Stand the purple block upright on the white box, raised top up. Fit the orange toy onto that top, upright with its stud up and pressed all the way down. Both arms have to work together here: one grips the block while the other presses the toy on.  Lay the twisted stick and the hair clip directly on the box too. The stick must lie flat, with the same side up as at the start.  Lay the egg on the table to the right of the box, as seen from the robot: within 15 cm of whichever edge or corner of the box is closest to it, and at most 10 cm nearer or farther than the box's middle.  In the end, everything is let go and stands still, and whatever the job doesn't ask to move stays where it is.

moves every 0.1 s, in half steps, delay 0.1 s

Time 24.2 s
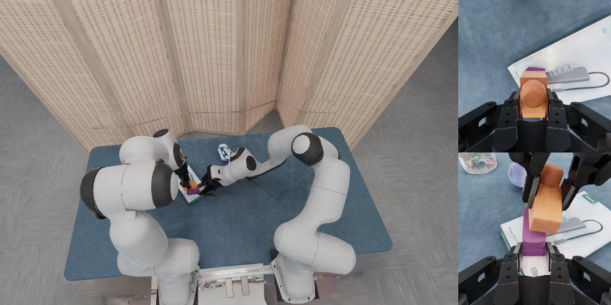C558 R457788372424565491488500599029e577687363 L447776373522594475488528595028e440632305

L518494484
L522494486
L523496488
L521494490
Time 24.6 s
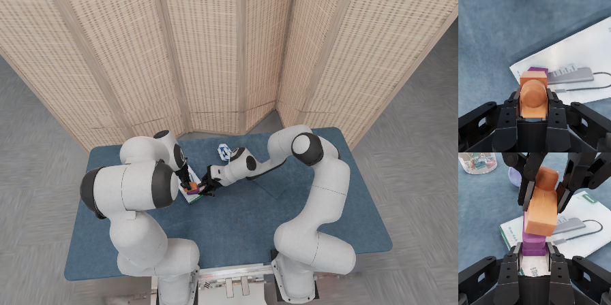C558 R457788372424565491488500599029e577687363 L448777372522594475488528595028e440632305

L517492492
L515492492
L513490493
L513490493
L511490493
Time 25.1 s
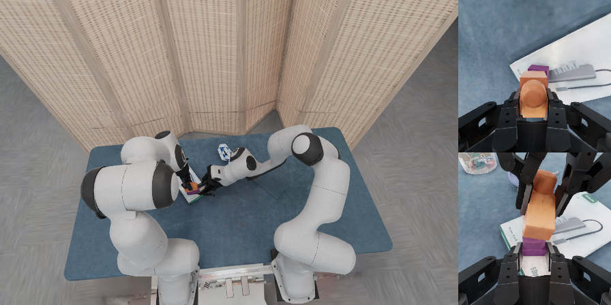C558 R457788372424565491488500599029e577687363 L449777372522594475488528595028e440632305

L509490493
L507490493
L505492492
L505494494
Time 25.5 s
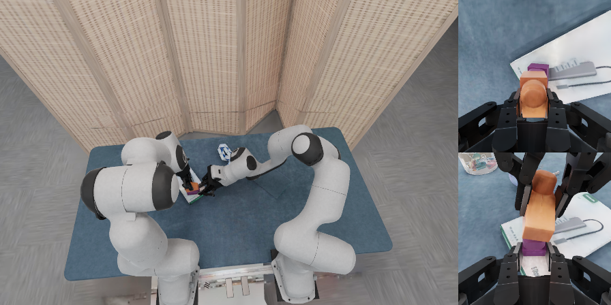C558 R458788371424565491488501599029e577687363 L450777371522595476489527596028e441632304

L505496494
L504498496
L502500496
L502502496
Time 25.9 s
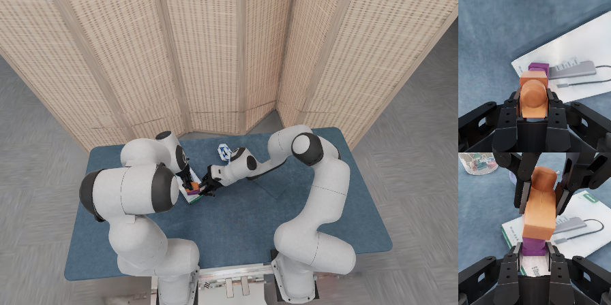C558 R458788371424565490488501599029e577687363 L450776371522595477488526596028e441632303

L502502496
L502502496
L502502496
L502502496
L502502496
L502502496
L502502496
L502504498
L502506498496500498490
L502506498
L502506498
L505506494500500498490
L505504488502500498490
L505504486506500499490
L505504486508500499490
L505504486512500499490
R498498504 L506504485512500499490
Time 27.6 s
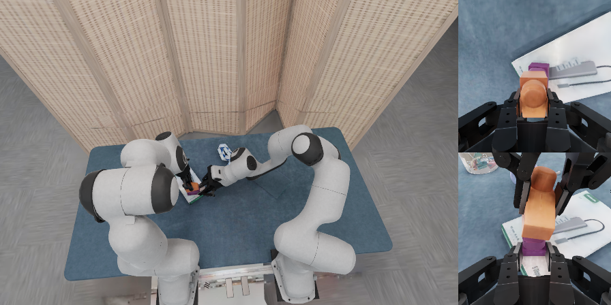C558 R458788371424565490488500599029e577687363 L450776371521595478487525596028e441631302

R498498504 L506504485514502499490
R498498504 L506504485514502501490
R498498504 L507504487514504501490
R498498504 L507504487514504503490
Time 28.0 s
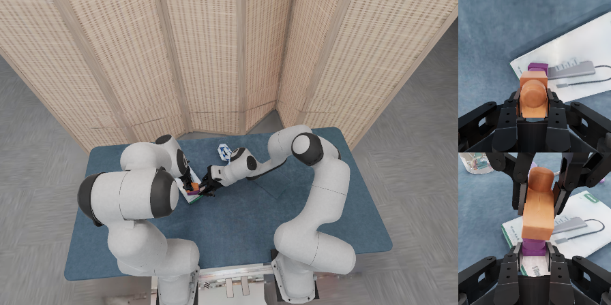C558 R458788371424565490487500599029e577687363 L450776371520597484486520597028e441631300

R498498504 L507504487512504503490
R498498504 L509504487512504505490
R498498504 L509506489511504507490
R498498504 L509506489511504507490
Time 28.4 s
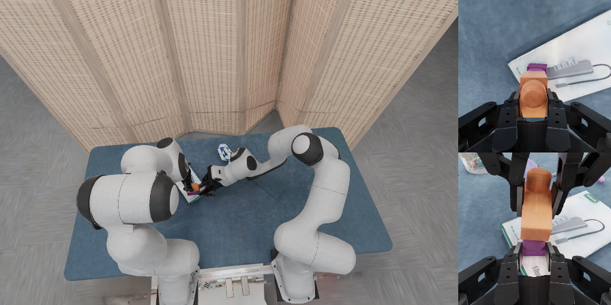C558 R458788371424565490488500599029e577687363 L450777370518598488487514598028e442630297

R498498504 L511508491511502509490
R498498504 L511508491511502511490
R498498504 L511510493511504513490
R498498504 L509510493511504513490
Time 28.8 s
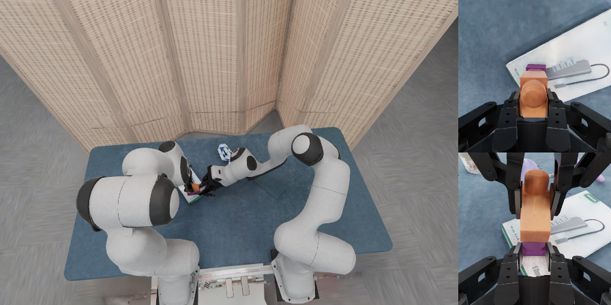C558 R458788371424565490488500599029e577687363 L450777370514599493486509599028e442630296

R498498504 L509512495509504511490
R498498504 L506514497509504511490
R498498504 L504516500509504513490
R498498504 L502518502507504513490
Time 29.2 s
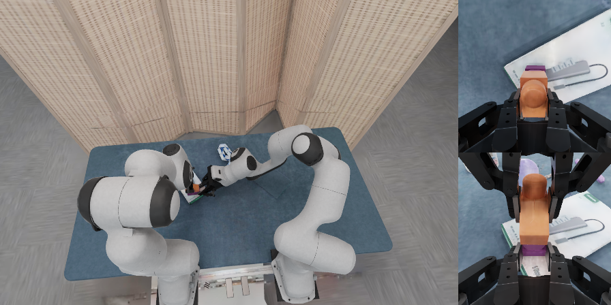C558 R458788371424565490488500599029e577687363 L451778370510599497486505599028e443630296

R498498504 L502516502505502509490
R498498504 L500514502504504504490
R498498504 L500514502504504504490
R498498504 L500514502
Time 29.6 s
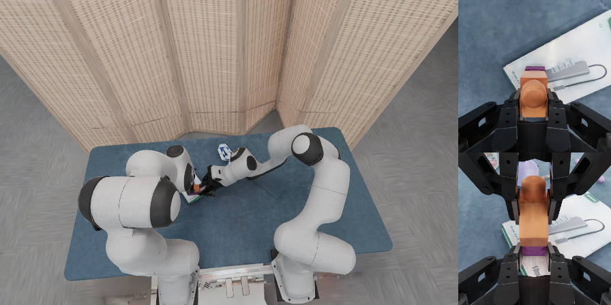C558 R458788371424565490488500599029e577687363 L451779370506600499486502599028e443630296

R498498504 L500514502
R498498504 L500514502
R498498504 L500512502
R498498504 L500512502
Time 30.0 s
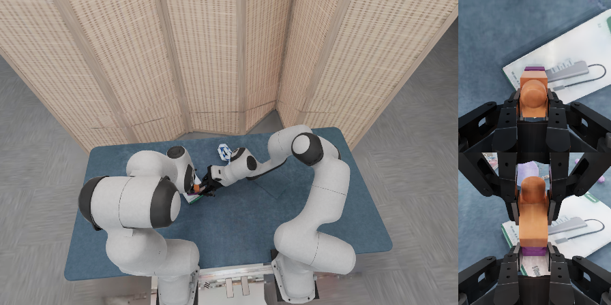C558 R458788371424565490488500599029e577687363 L451779370505600500487501599028e443630296

R498498504 L500510502
R498498504 L500510502
R498498504 L500510502
R498498504 L500508502
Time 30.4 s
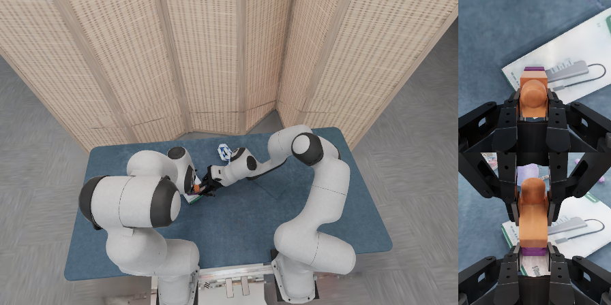C558 R458788371424565490488500599029e577687363 L451780370504600500488500599028e443630296

R498498504 L500508502
R498498504 L500506502
R498498504 L500506502
R498498504 L500506502
R498498504 L500506502
R498498504 L500504502
R498498504 L500504502
R498498504 L500504502
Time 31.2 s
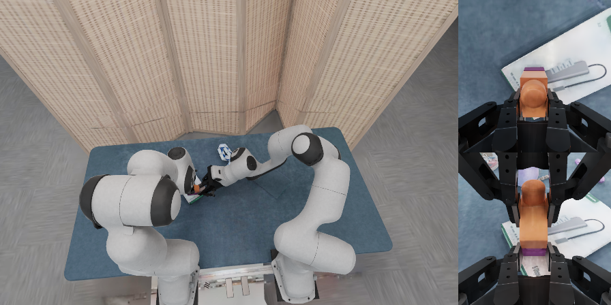C558 R458788371424565490488500599029e577687363 L451780370504600500488500599028e443630297

R498498504
R498498504
R498498504
R498498504
R498498504
R498500504 L498508504500498504490
R498502504 L497514506499498508490
R498502504 L495518508500498502490
R498502504 L491522509500498496490
R498502504 L491522509
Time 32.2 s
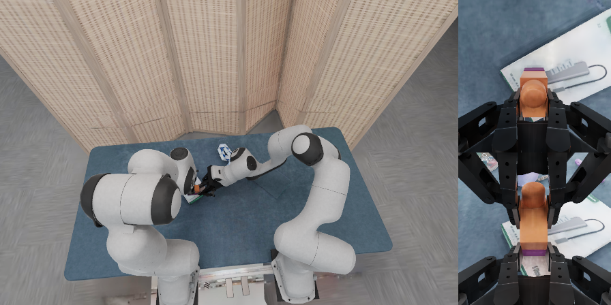C558 R458788371424565490488500599029e577687363 L451781370501600501487500599028e443630298

R498502504 L491526509500498498490
R498502504 L493528511500498502490
L493530507
L495532506500498500490
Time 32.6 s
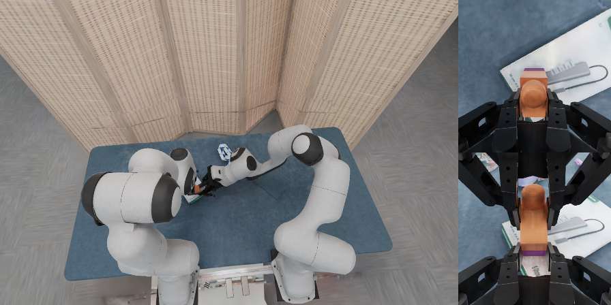C558 R458788371424565491488500599029e577687363 L451782370501600501487499599028e443631298

L495532506
L495532506
L495532506
L495532506
L495532506
L495532506
L495530506
L495530506
L495530506
L495530506
L495530506
L495530506
L495530506
R500498502498502500531 L495530506
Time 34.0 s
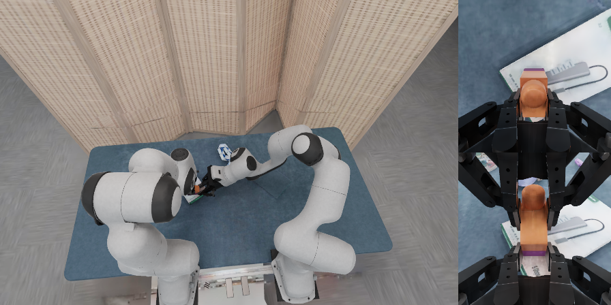C558 R458788371425565491488500599029e577687363 L451782370501600501487499599028e443631299

R504496502498502500531 L495530506
R512492503498502500531 L495530506
R524490503498502498524 L495530506
R534482498498498500511 L495530506
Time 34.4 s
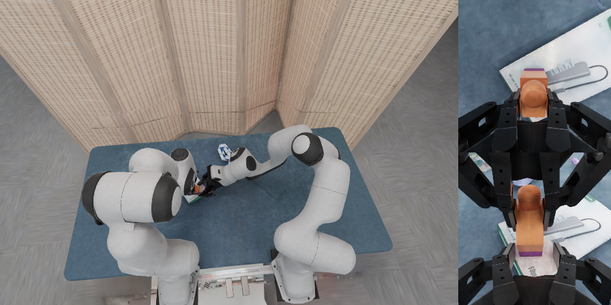C558 R458789372425565492489499599054e577687363 L451782370501600501487499599028e443631299

R543474494 L495530506
R550466487 L495518506
R554458480494496501500 L495504506
R566448483494500501500 L495500506498498498538
